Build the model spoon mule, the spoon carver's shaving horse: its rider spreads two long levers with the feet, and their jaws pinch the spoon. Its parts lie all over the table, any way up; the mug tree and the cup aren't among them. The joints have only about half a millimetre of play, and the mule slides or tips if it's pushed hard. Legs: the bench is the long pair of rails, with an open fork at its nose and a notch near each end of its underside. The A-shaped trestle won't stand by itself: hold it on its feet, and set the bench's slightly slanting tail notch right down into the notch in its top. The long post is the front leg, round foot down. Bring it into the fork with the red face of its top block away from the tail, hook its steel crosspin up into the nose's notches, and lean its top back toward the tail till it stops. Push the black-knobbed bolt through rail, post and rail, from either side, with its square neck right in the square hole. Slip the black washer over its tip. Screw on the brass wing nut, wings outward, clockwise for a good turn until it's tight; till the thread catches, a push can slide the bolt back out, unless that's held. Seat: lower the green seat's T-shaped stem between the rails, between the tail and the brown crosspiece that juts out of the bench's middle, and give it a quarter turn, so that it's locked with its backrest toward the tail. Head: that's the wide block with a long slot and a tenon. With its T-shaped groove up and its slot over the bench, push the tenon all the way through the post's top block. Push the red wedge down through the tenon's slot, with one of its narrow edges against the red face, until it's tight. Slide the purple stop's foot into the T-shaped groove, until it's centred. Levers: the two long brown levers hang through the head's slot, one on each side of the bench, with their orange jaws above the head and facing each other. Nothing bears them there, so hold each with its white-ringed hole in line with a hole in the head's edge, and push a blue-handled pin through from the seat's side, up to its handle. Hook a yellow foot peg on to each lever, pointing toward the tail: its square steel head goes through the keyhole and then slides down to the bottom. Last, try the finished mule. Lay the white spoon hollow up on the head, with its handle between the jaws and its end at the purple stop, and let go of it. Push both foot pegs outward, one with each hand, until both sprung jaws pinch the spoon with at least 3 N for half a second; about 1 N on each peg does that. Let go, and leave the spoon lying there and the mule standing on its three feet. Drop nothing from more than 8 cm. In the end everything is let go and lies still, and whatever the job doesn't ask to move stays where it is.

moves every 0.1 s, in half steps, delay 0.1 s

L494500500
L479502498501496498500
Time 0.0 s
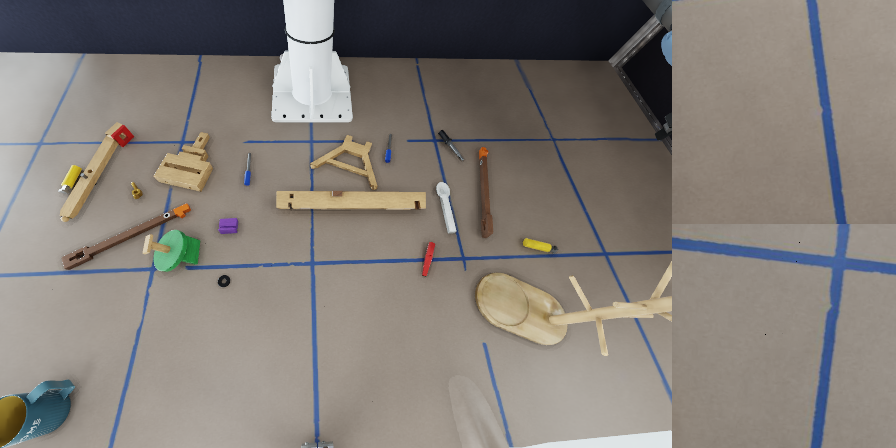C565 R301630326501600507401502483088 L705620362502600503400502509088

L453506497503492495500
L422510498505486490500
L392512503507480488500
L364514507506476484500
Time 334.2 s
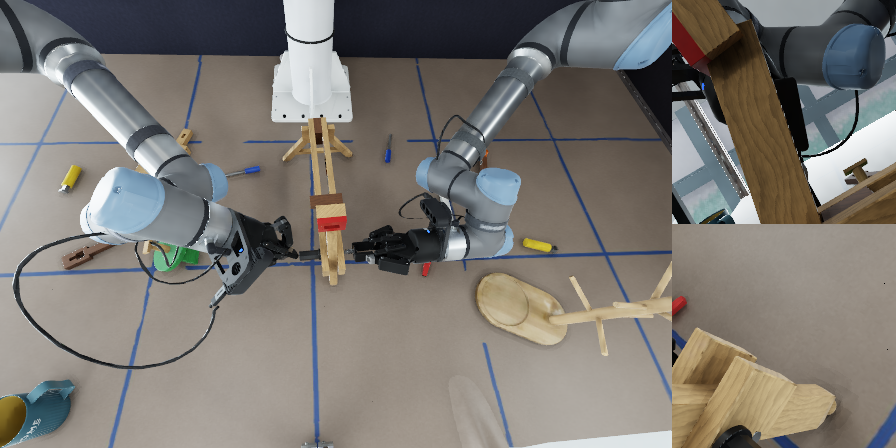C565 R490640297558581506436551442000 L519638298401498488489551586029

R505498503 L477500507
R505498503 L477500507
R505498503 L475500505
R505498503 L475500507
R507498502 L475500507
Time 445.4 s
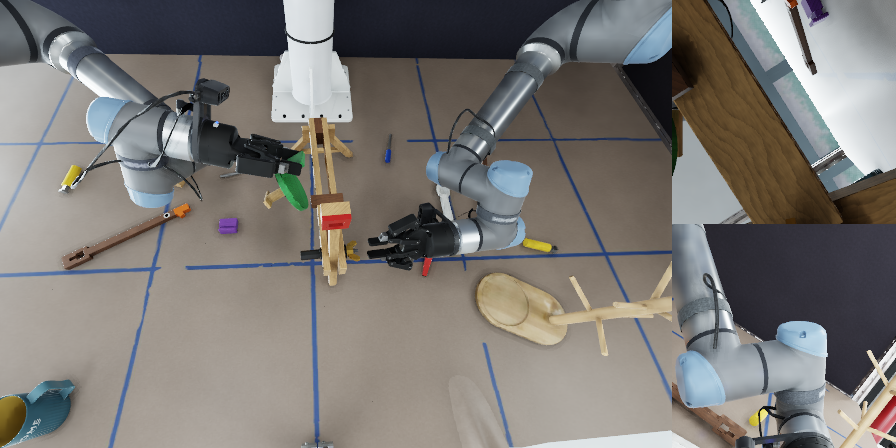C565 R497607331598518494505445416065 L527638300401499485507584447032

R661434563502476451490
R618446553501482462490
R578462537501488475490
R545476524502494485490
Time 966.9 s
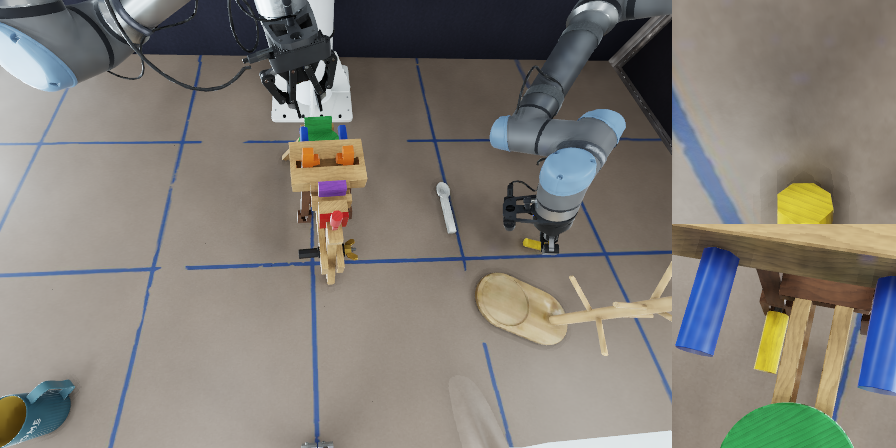C565 R495607361518598491406515468041 L651669316548587488525499597042

L515528495
L512522497
L510516497
L506510498
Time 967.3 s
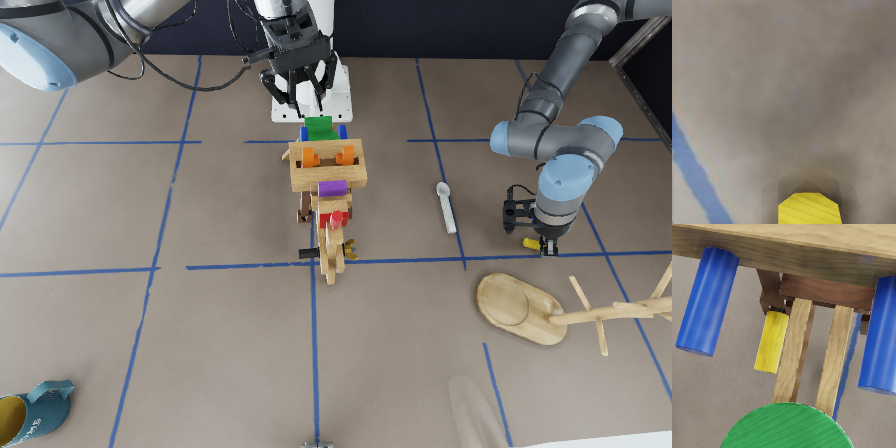C565 R495607361518598491406515468041 L652672315548587488525499597042

L504506499
L502504499500500500460
L500504500500500500460
L500502500500500500460
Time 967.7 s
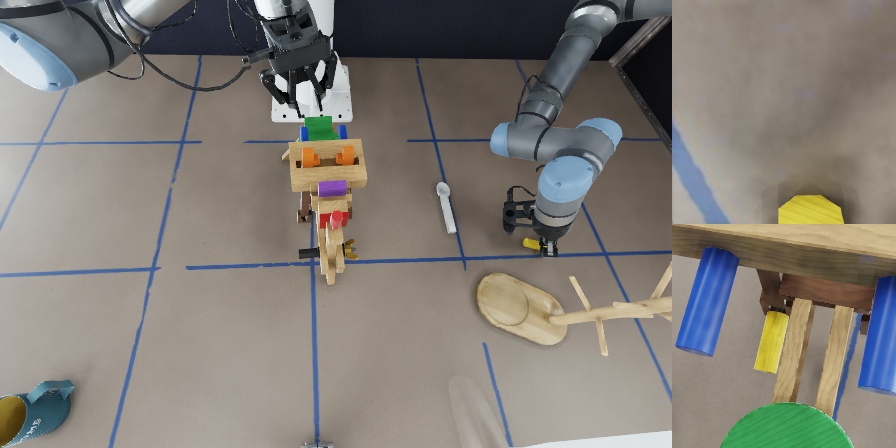C565 R495607361518598491406515468041 L653673315548587488525499597042

hold
L500500500500500500466
L500500500500500500478
L500500500500500500478
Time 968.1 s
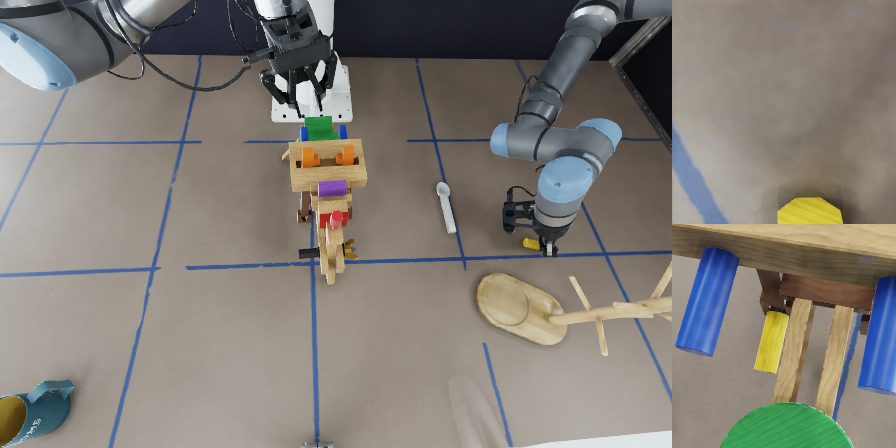C565 R495607361518598491406515468041 L653673315548587488525499597022

L500500500500500500478
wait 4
L500494500
L498488501
L498478501
L496468501
L499462502
L501458502
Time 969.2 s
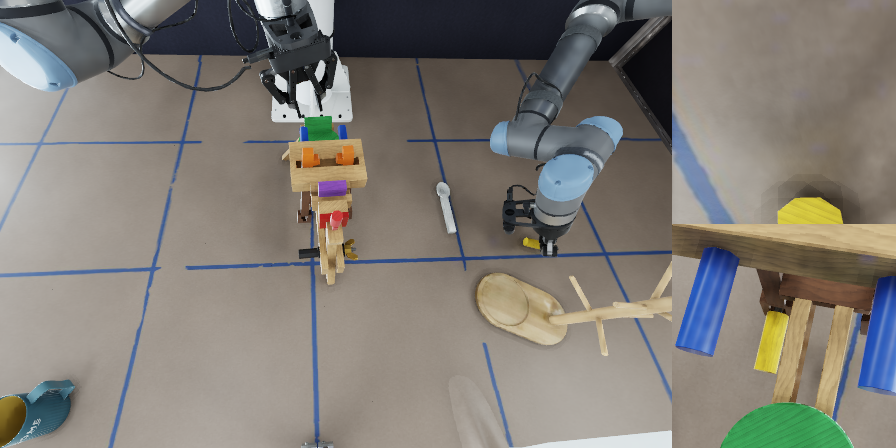C565 R495607361518598491406515468041 L652672315548587488526499597022

L501458502
L501460502
L500464500
L500468500
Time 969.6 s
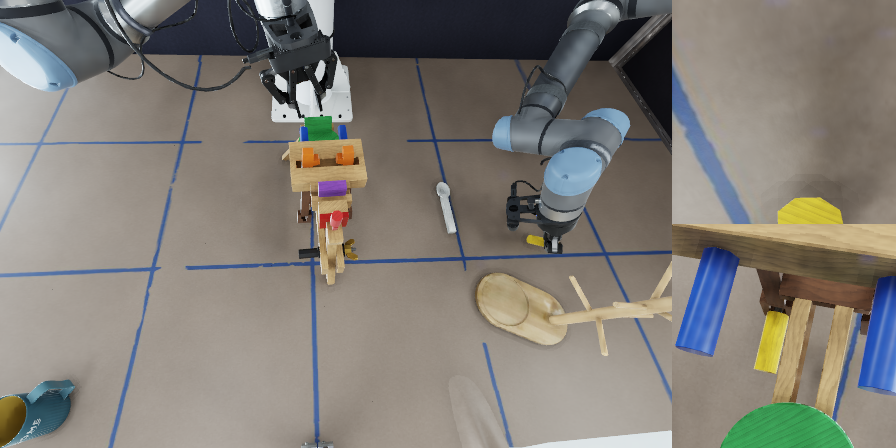C565 R495607361518598491406515468041 L652667316548587488526499597022

L502476499
L502484501
L504490501
L504494501
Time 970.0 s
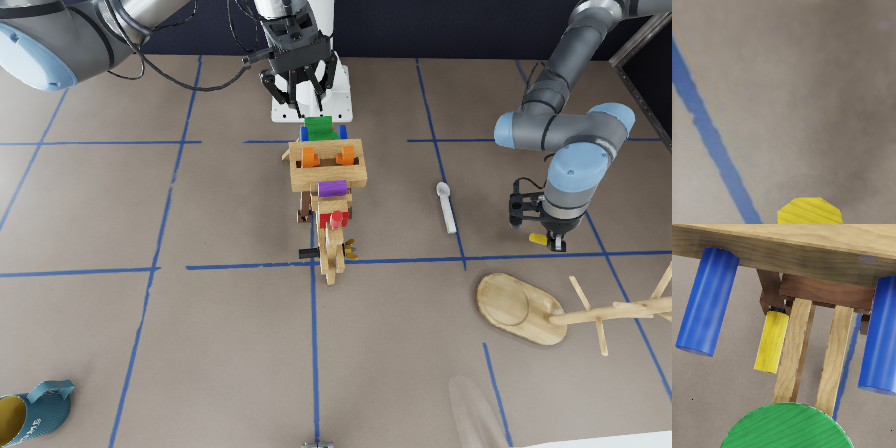C565 R495607361518598491406515468041 L651664316548587488526499597022

L504496501
L504496501
L504496501
hold
hold
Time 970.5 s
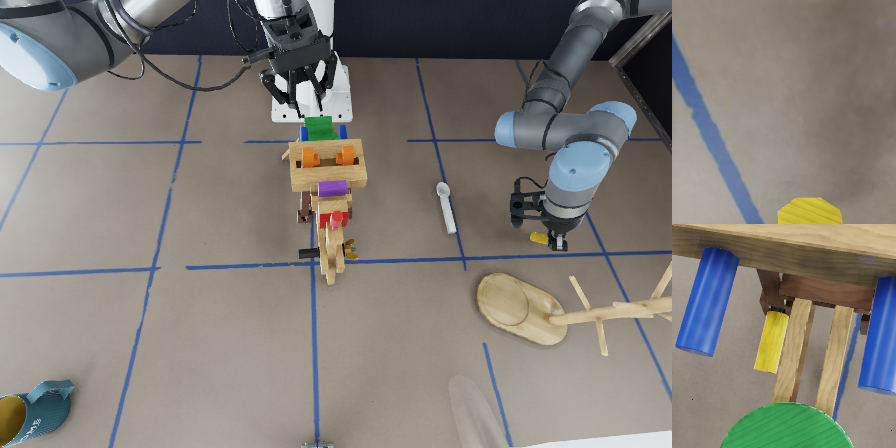C565 R495607361518598491406515468041 L652664316548587488526499597022

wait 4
L487496506500496506490
L456478521499490525490
L414450542500480548490
L376418562501474566490
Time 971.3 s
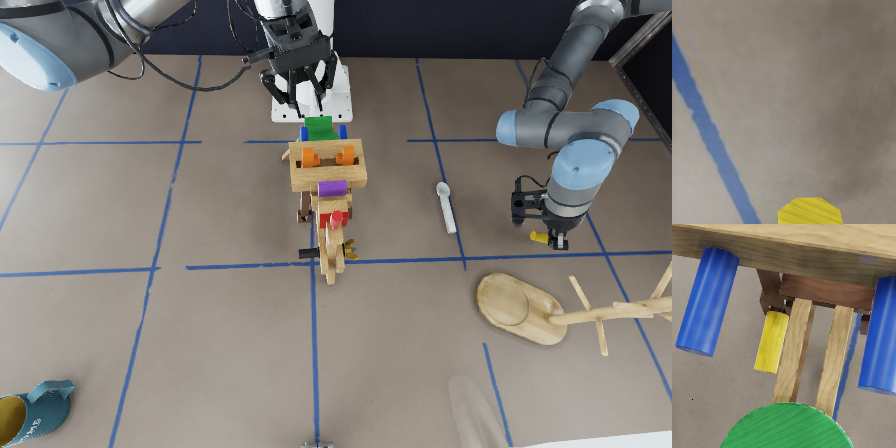C565 R495607361518598491406515468041 L650663317545588489524500597022

L358398576503474574490
L371402570505478565490
L405424553504484547490
L441450534503490530490
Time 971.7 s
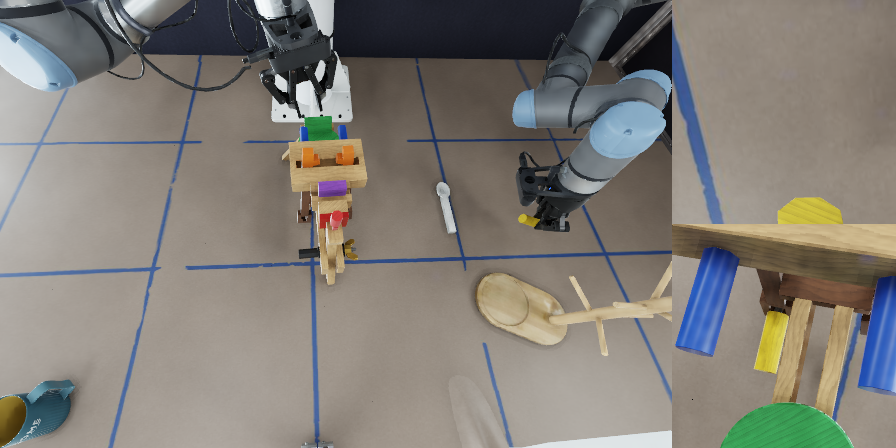C565 R495607361518598491406515468041 L635653324520598493513504599022

L468472518503496516490
L486486508500498508490
L492494502
hold
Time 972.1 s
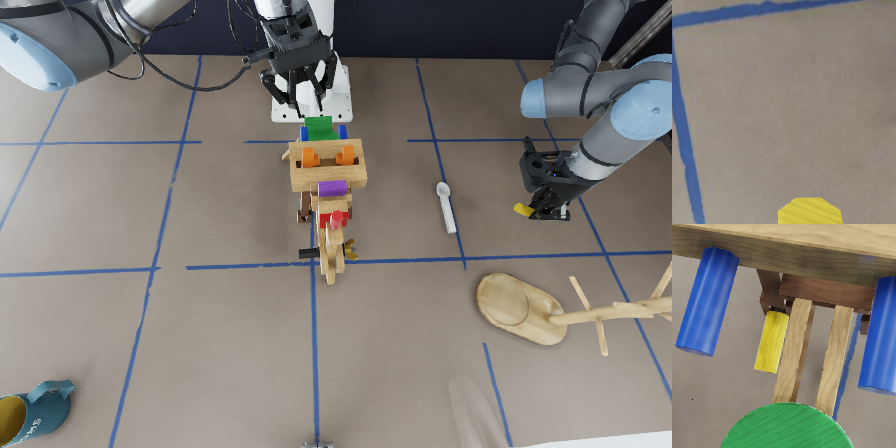C565 R495607361518598491406515468041 L630648328511599495510504599022

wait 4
L499502498
L489500491497498503490
L475498478492494507490
L456494463485490513490
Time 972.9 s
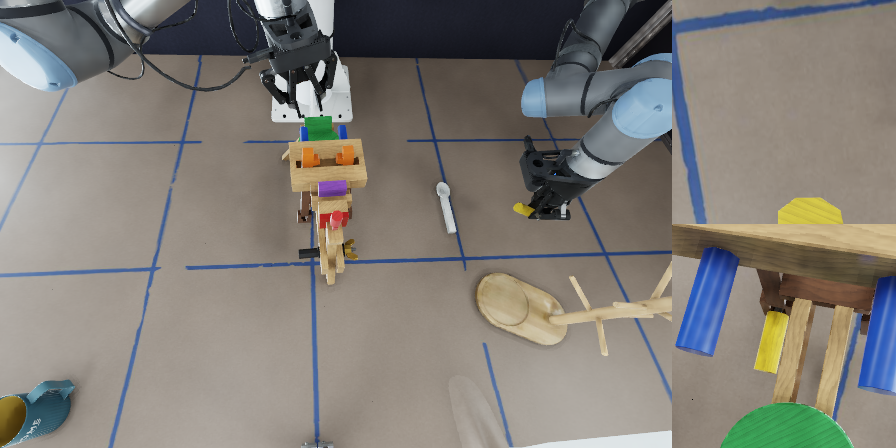C565 R495607361518598491406515468041 L629648327510599494509505599022

L435488449480486518490
L412482436474482526490
L393474428472480533490
L375466423468476541490
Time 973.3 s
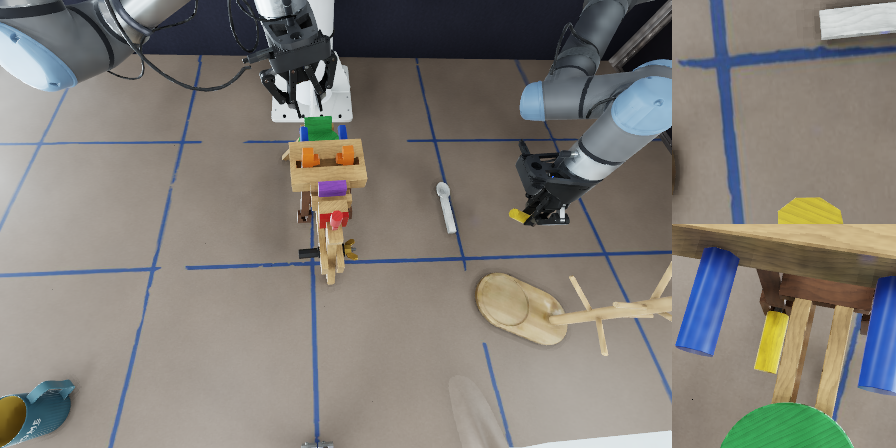C565 R495607361518598491406515468041 L623646321504599487503513599022

L360456421469474549490
L347444422468472555490
L337432428471472563490
L328418434473472571490
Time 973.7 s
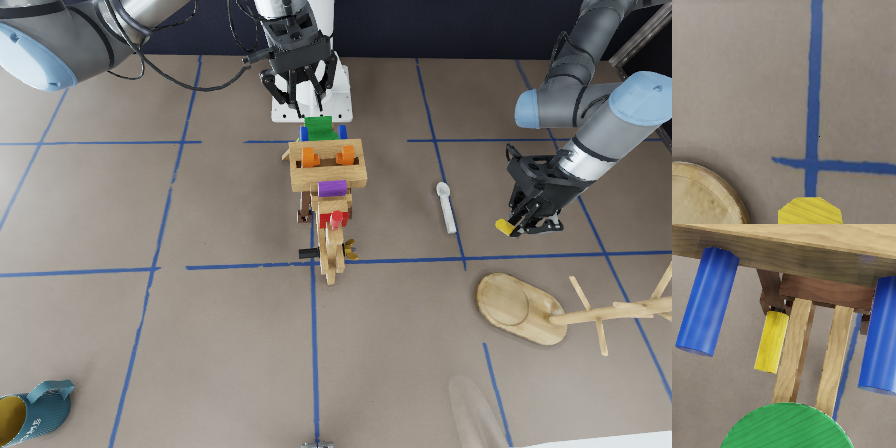C565 R495607361518598491406515468041 L607641312487595473489526596022

L323406446477474576490
L323394459483476582490
L327386474488478585490
L335378491493482590490
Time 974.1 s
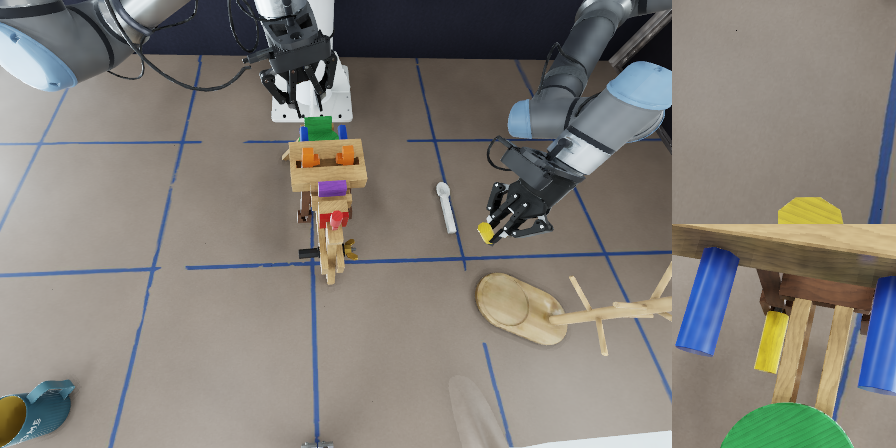C565 R495607361518598491406515468041 L586630304463584460469530590022

L343374507500486590490
L354370521506490590490
L367370536510496589490
L382374546515502585490
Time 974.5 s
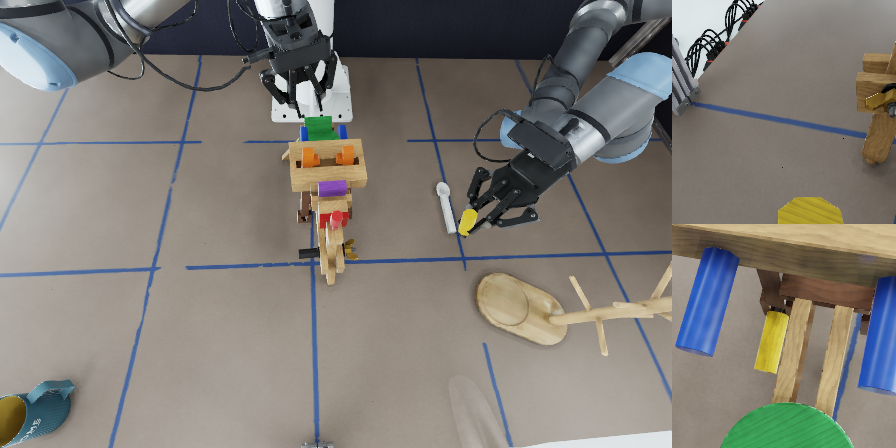C565 R495607361518598491406515468041 L567615304438564455454517587022

L398380556518506580490
L414388561520510573490
L429396563522512567490
L442408563522514560490
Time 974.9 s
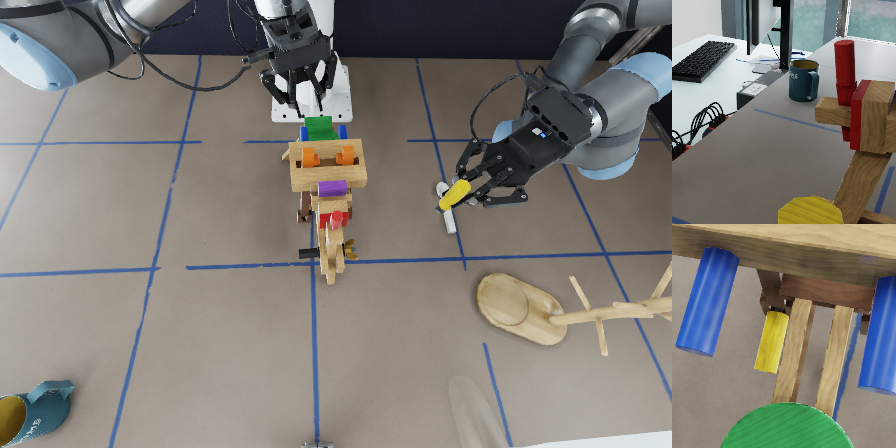C565 R495607361518598491406515468041 L554600309419542459453495588022

L455420559520514553490
L465434552517514543490
L474448545514512533490
L482464532511510524490
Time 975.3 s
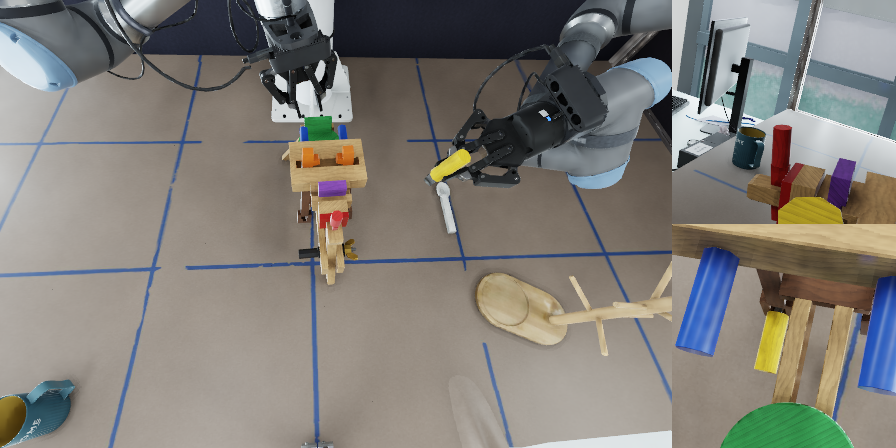C565 R495607361518598491406515468041 L548590316409526467461477589022

L488478522506508515490
L491488513505504509490
L494496508
L495500506
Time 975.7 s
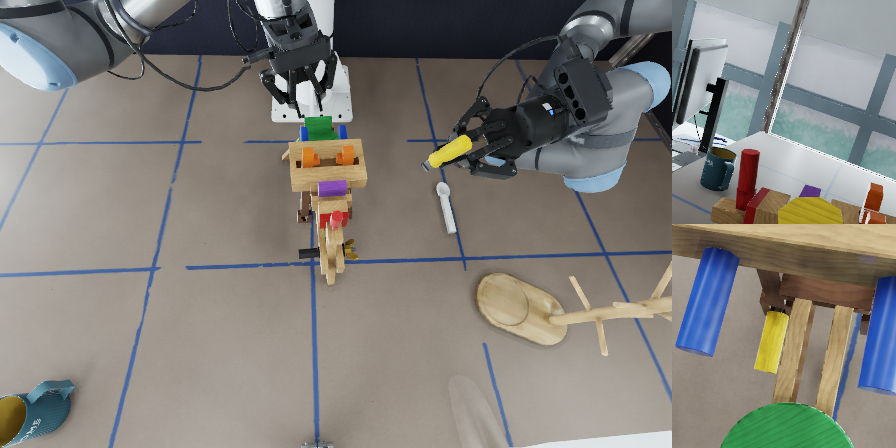C565 R495607361518598491406515468041 L547586319407520470466472590022

L497500503
L496502501
hold
hold
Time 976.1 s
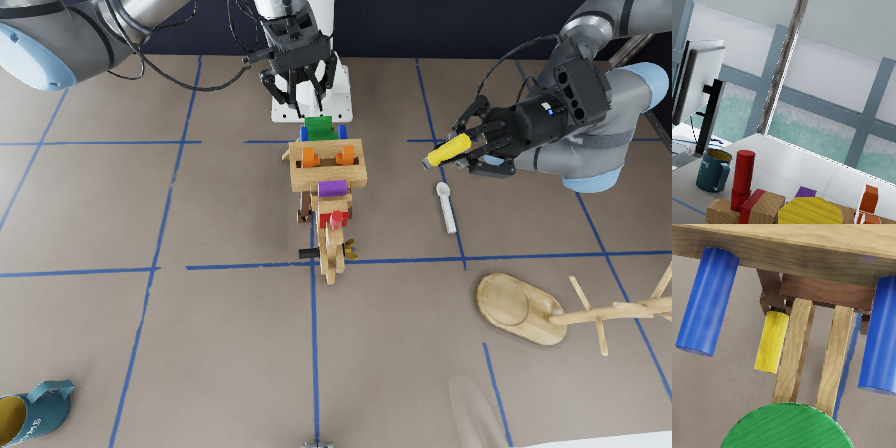C565 R495607361518598491406515468041 L547586320406519471466471589022

R501496498499504498500
R510488491503516495500
R521476481505534488500
R535462469508552483500
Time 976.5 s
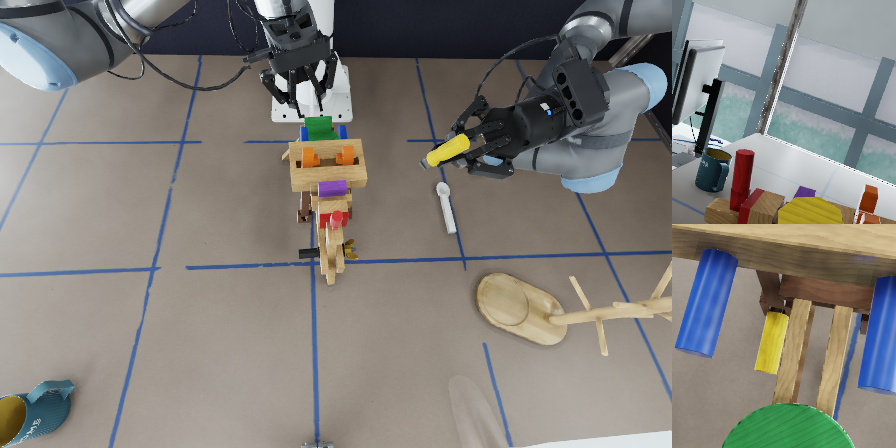C565 R496606361519598491406515471041 L546586320406519471466471589022

R544448460512570476500
R552438451515580473500
R554432449516586470500
R552432451519582471500
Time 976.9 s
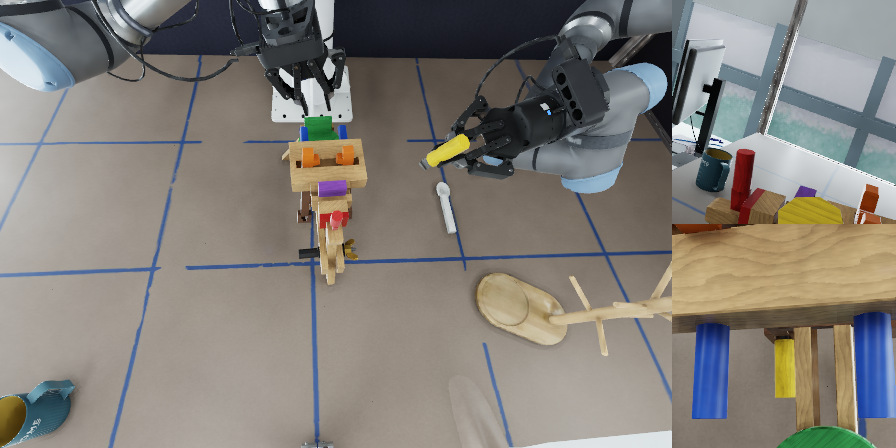C565 R500601357525596489403524497041 L546587320406519471466471589022

R545438455517572474500
R534452467513556480500
R522468477508538485500
R512480486506522492500
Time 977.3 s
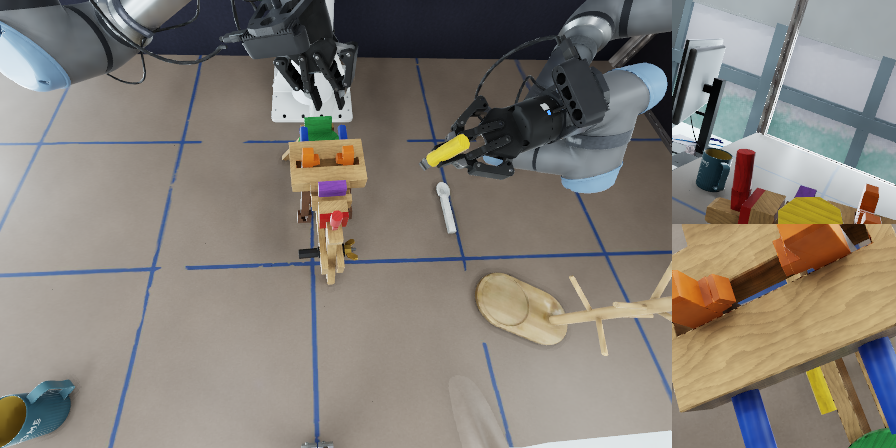C565 R506594352531594487410534528041 L546587320406519471466471589022

R508488491503512495500
R505494494501506498500
R503496497
hold
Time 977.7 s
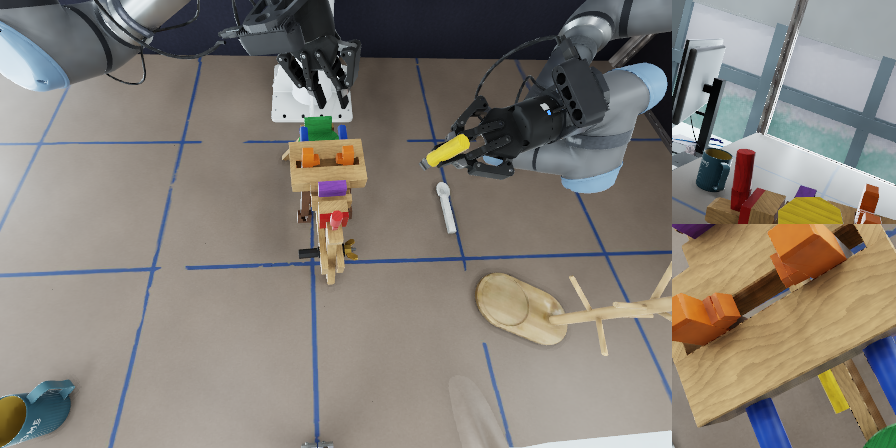C565 R507592351533593486413536534041 L546587320406519471466471589022

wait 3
R499498498
R503496495501506498500
R510492491503512495500
R517486487506522492500
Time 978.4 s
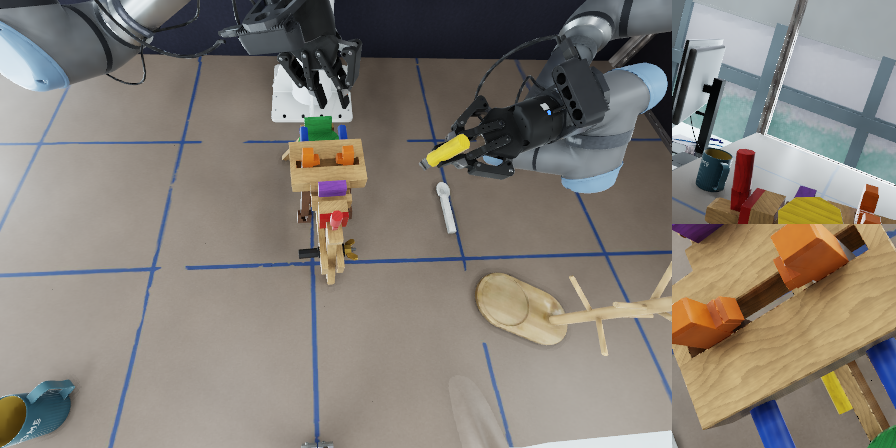C565 R508592350533593486414536536041 L546586320406519471466471589022

R525478480511532488500
R532472474514540483500
R539464470517550480500
R544458464518556478500
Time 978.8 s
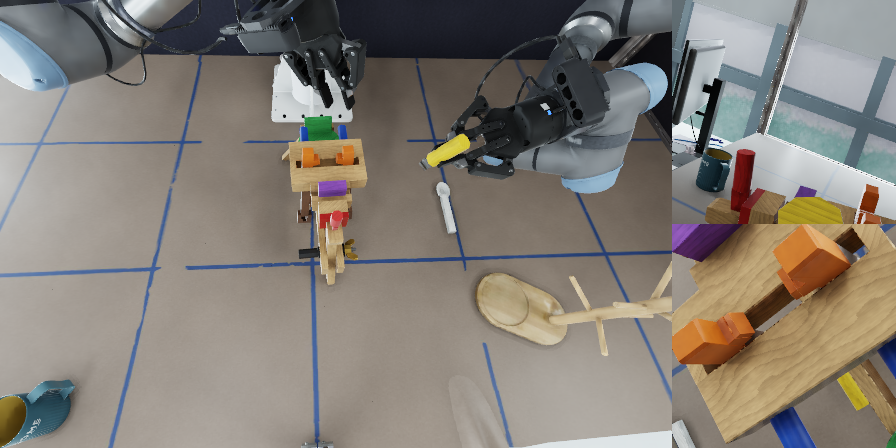C565 R510589348536592485420538547041 L546586320406519471466471589022

R549452460522562475500
R552448457525568472500
R553444455528570469500
R555440452530574468500
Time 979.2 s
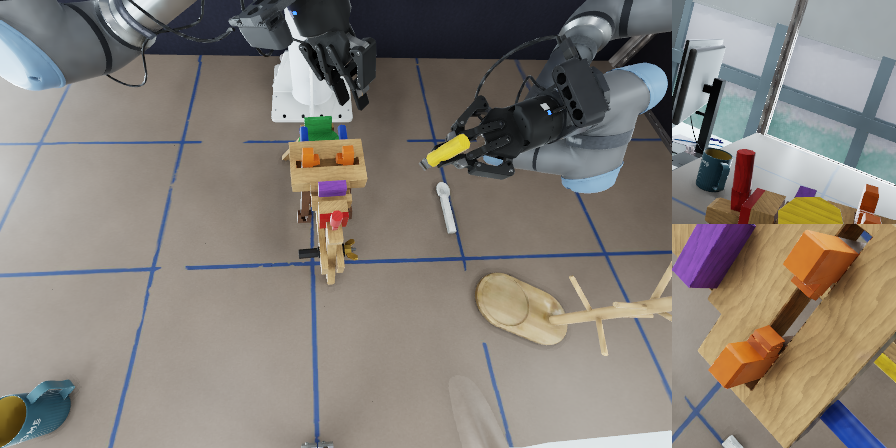C565 R516584343541590483439541568041 L546586320406519471466471589022

R554436451531574466500
R554434451533574465500
R554432451535574464500
R553432453538572466500
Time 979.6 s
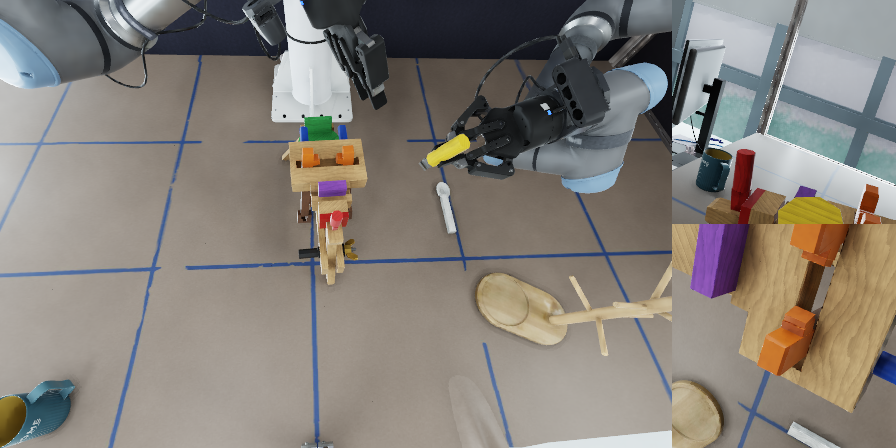C565 R523576337548586480470537588041 L546586320406519471466471589022

R549432454538570466500
R546434457538566466500
R542436460536562468500
R539440463535556471500
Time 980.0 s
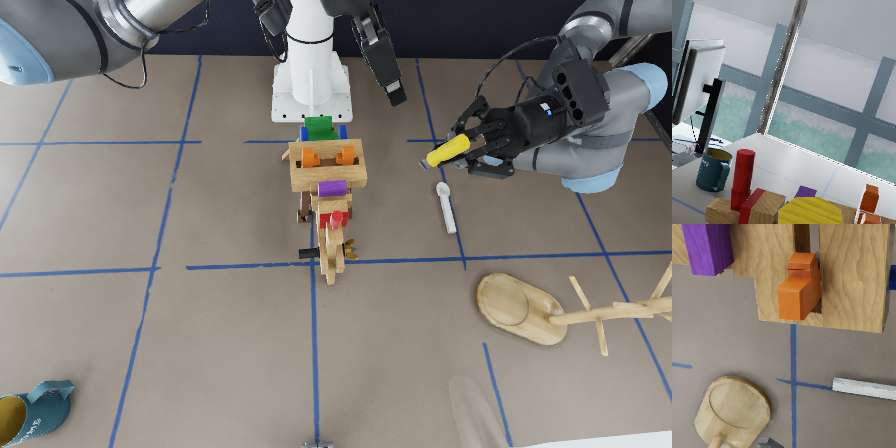C565 R528569332553582478498527596041 L546586320406519471466471589022

R534444467532550474500
R529450472529544477500
R524458476525536480500
R520466482520530484500
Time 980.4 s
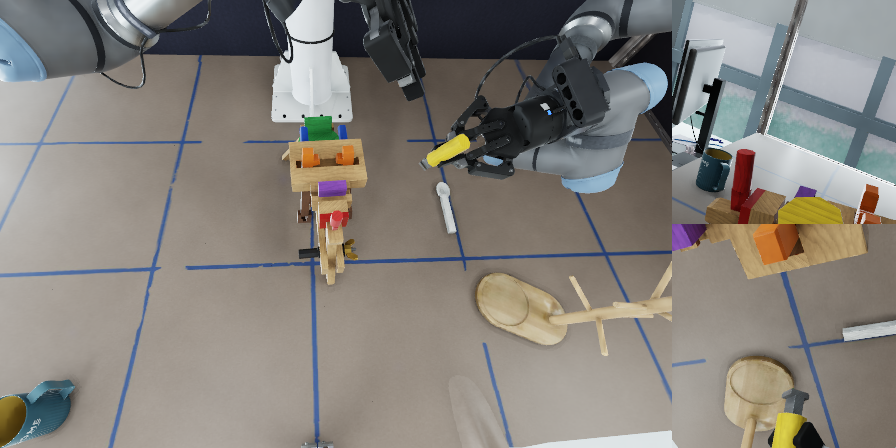C565 R533561327558578477525510596041 L546586320406519471466471589022

R515476487515522487500
R510484493510514491500
R505492496505508494500
R502496499
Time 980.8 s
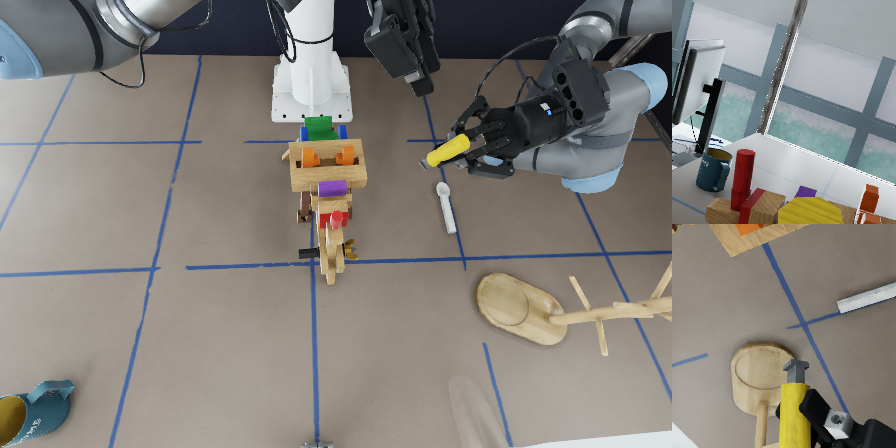C565 R535558325560576476536502593041 L546586320406519471466471589022

hold
hold
hold
hold
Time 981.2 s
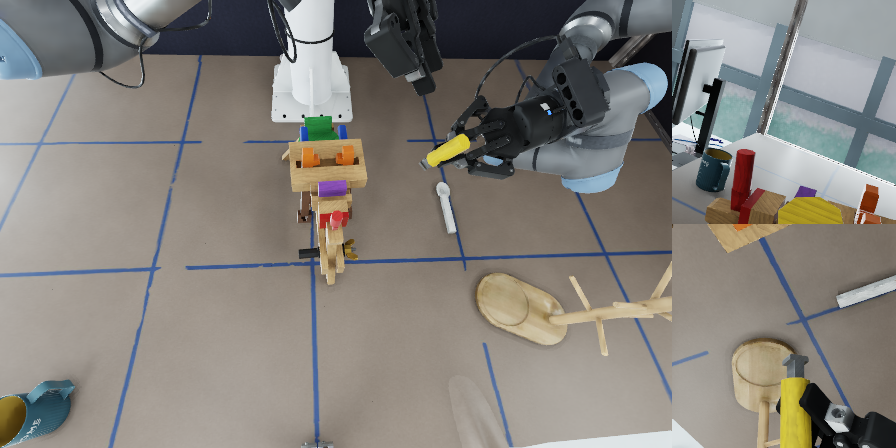C565 R535557325560576475537501593041 L546586320406519471466471589022

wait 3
R519510513504500507500
R557528544510500520500
R590542578514500533500
R595540589515498535500
R574530574510498528500
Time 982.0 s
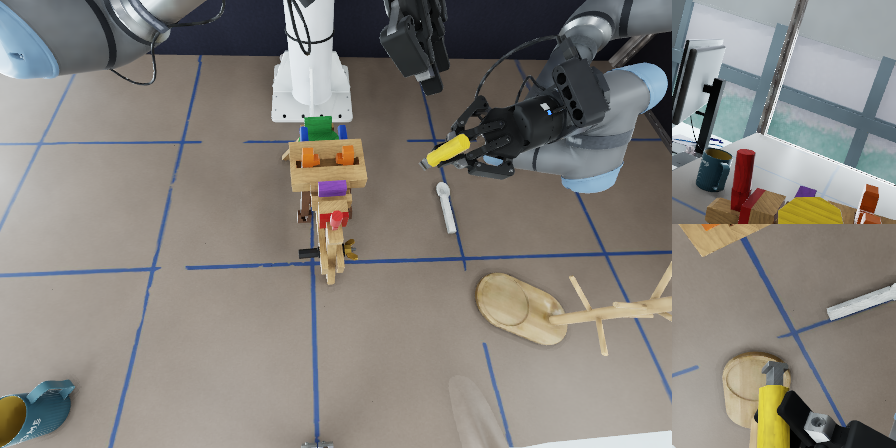C565 R540560329555581478537500593041 L546586320406519471466471589022

R548518550508498519500
R526508530503500512500
R513504515
R507500508
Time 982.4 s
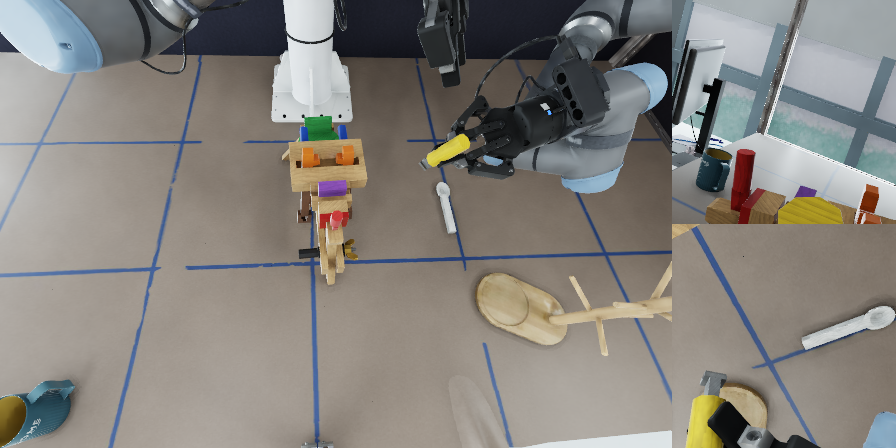C565 R547563336547586481536500593041 L546586320406519471466471589022

R505500503
R502498501
hold
hold
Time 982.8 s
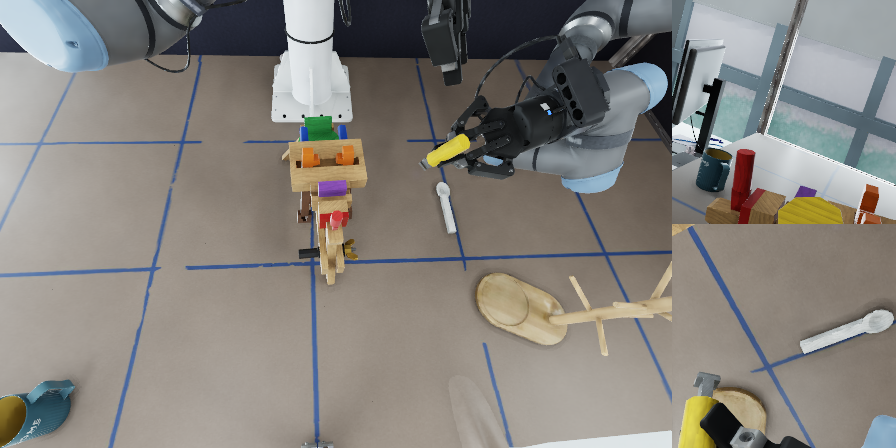C565 R548563337546587481537501593041 L546586320406519471466471589022

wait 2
R501508477502500506500
R504524430507498517500
R501536385512500528500
R495536372513500530500
R494526397511500524500
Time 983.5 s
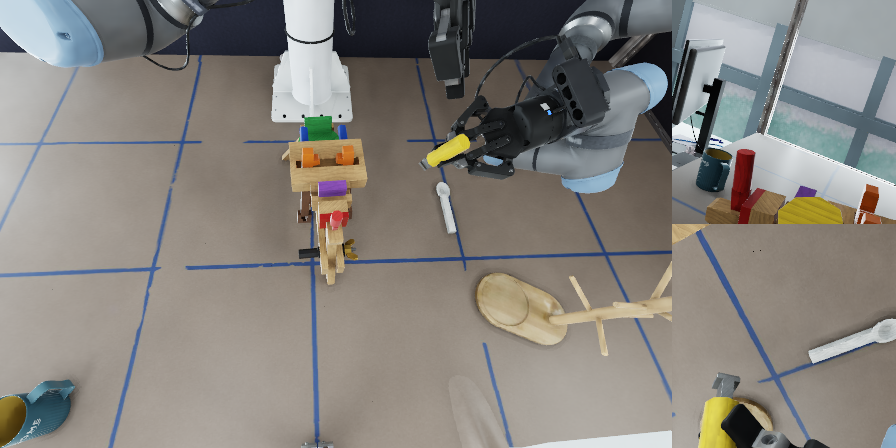C565 R548566330541590484536501593041 L546586320406519471466471589022

R492516431507500517500
R495508462505500509500
R496502480
R497500490
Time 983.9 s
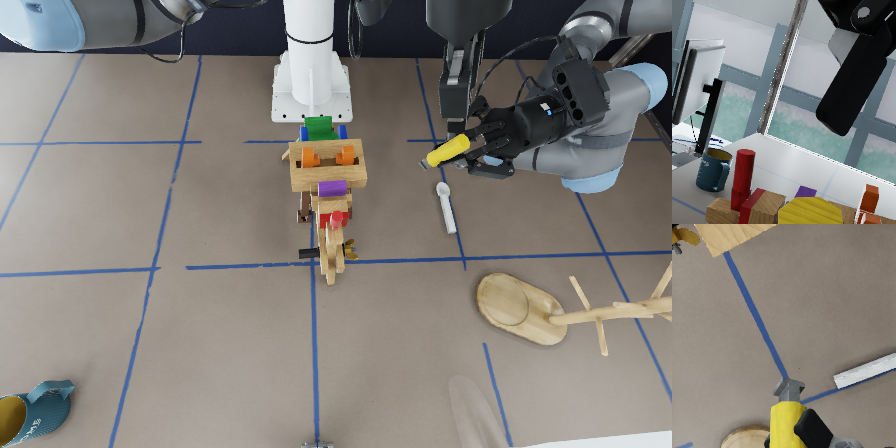C565 R548569321533593487536500593041 L546586320406519471466471589022

R498498494
R499498496
hold
hold
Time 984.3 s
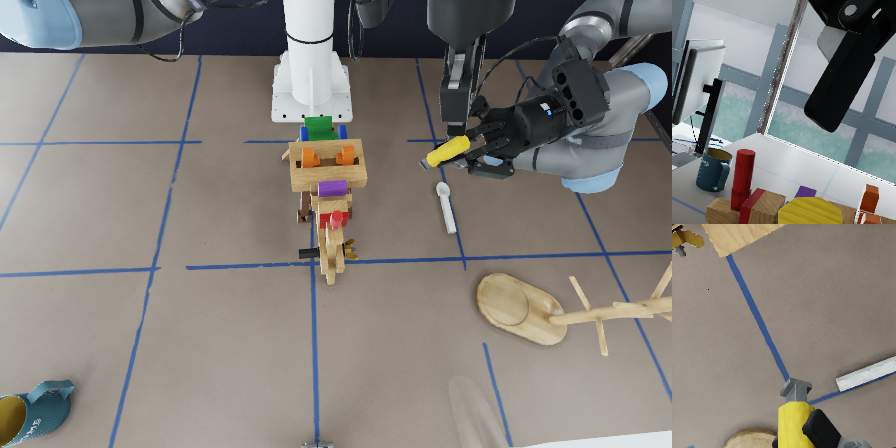C565 R548569320533594488536500593041 L546586320406519471466471589022

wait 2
R506520498
R519556494
R526574490
R523572493
R516554497
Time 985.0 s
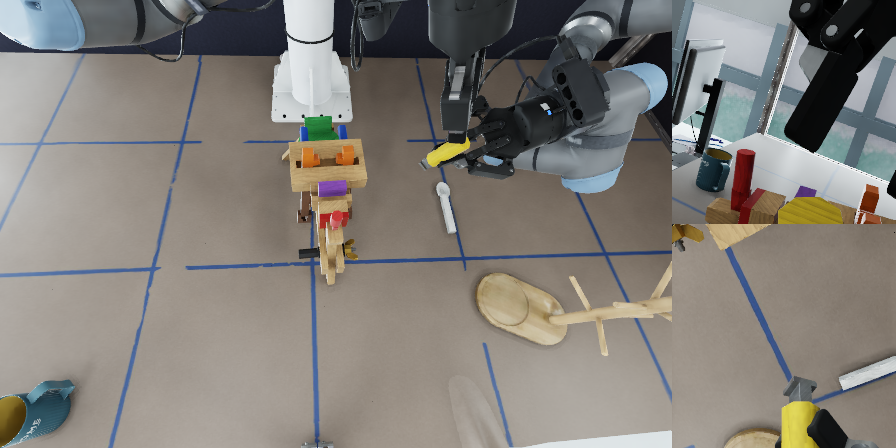C565 R549572319533593487536500593041 L546586320406519471466471589022

R508534500
R504522501
R502514501
R501510502
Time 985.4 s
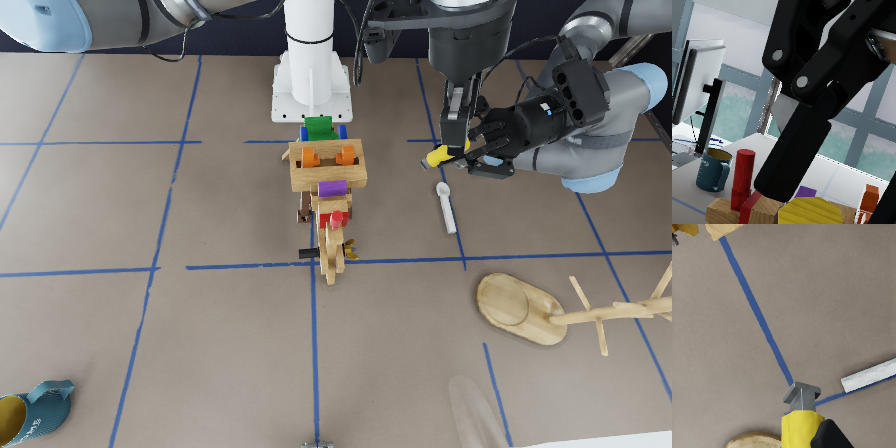C565 R551577318533593487536500593041 L546586320406519471466471589022

R501508502
R499506502
hold
hold
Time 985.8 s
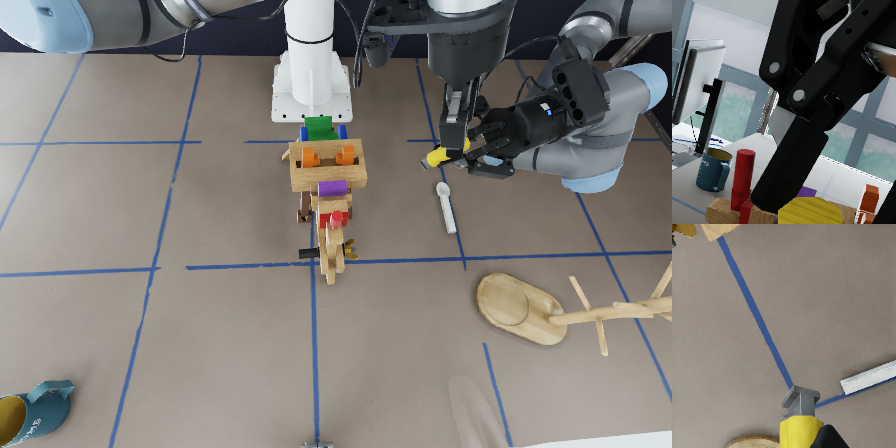C565 R551578318533594487536500593041 L546586320406519471466471589022

hold
hold
R500496500
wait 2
R500498500500500500460
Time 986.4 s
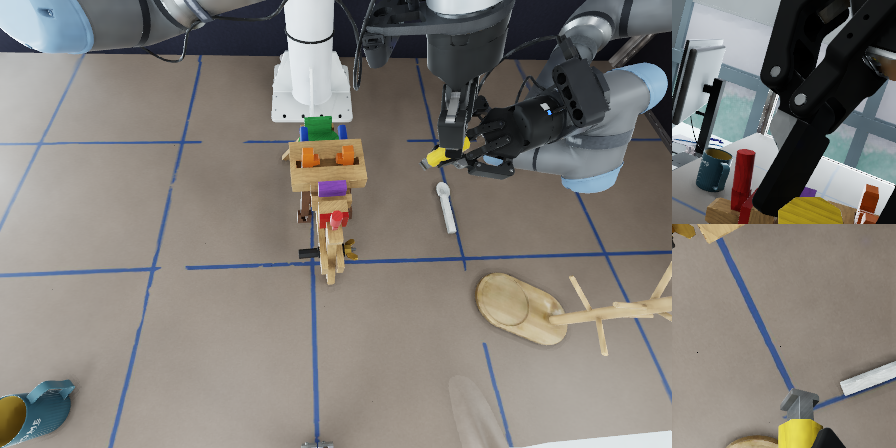C565 R551578319533594487536500593041 L546586320406519471466471589022

R502498499500500500460
R502498499500500500460
hold
R502498499500500500474
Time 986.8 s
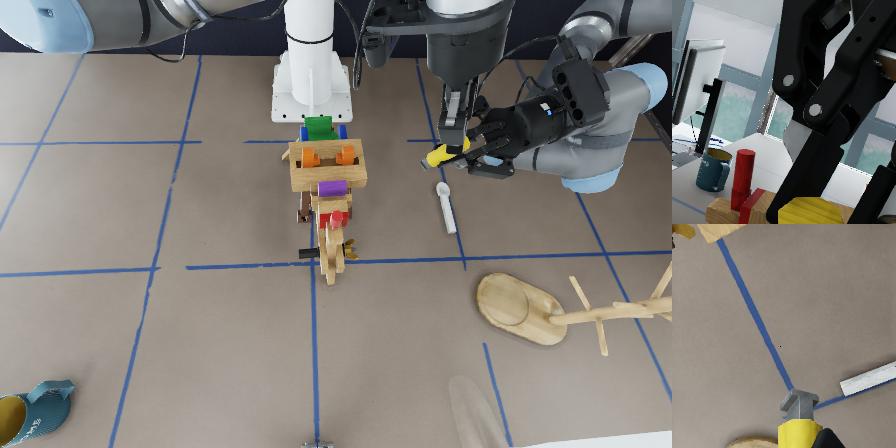C565 R551578319533594487536500593024 L546586320406519471466471589022

R502498499500500500478
R502498499500500500478
R500498500500500500478
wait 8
L500500500500500500520
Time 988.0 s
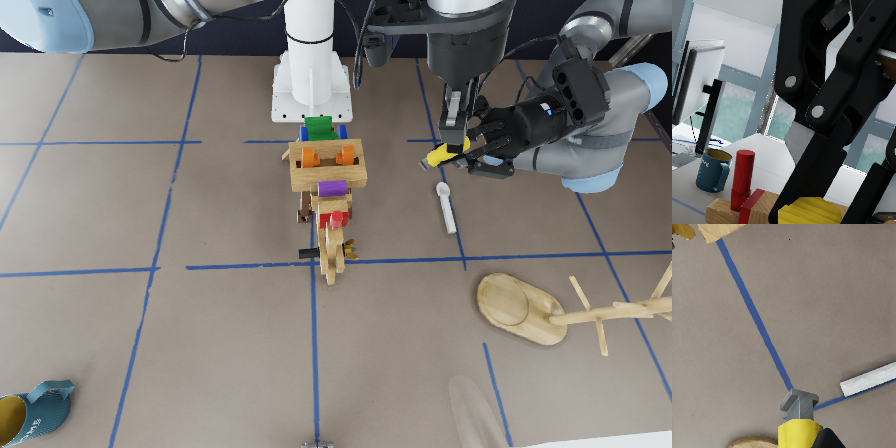C565 R551578319532594488536500593022 L546586320406519471466471589022

L500500500500500500520
L500500500500500500520
L500500500500500500520
L500500500500500500520
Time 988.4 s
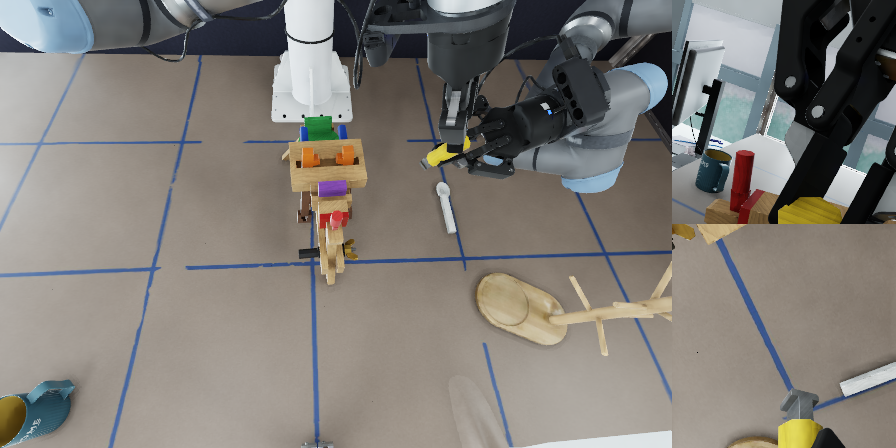C565 R551578319533594488536500593022 L546586320406519471466471590030

hold
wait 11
L543492510
L619476536
L659468549
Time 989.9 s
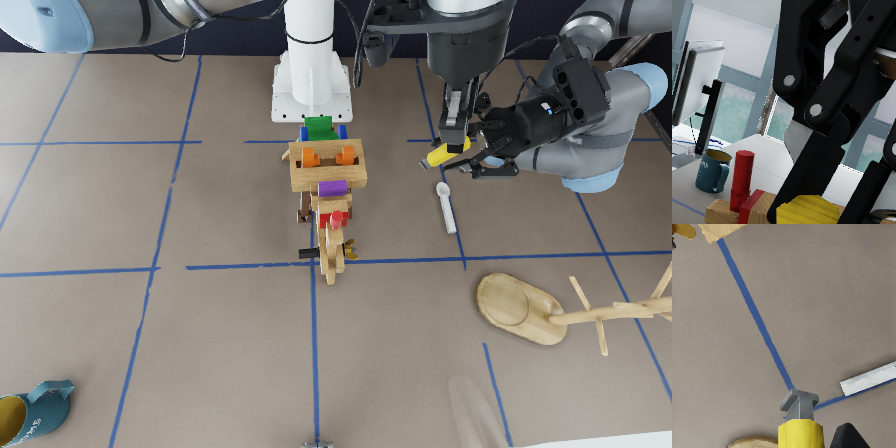C565 R551578319533594487536500593022 L548586320406519471466471590042

L640472544
L600480533
L558488520
L531494512
